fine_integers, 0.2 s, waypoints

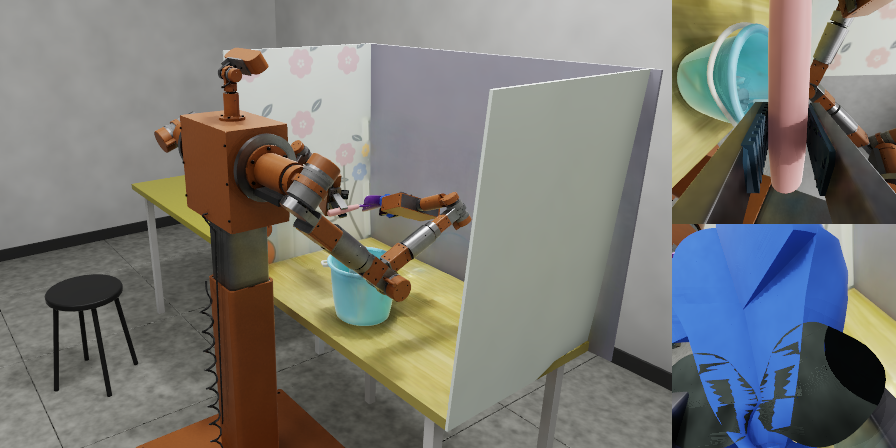R 508 -35 264, -1 92 -40, 92 -15 -37, 27. L 380 32 280, -17 -92 -36, -13 -34 93, 22. Camera -718 -1442 905, 55 76 -34, 81 -59 0
50842,-3486,26406,-17170,-11344,-7338,2746,37967,3226,27972,19262,-2431,-772,2249

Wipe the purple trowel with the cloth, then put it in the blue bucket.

50915,-3630,26218,-17189,-11344,-7411,0,37970,3226,27969,19265,-2419,-789,0
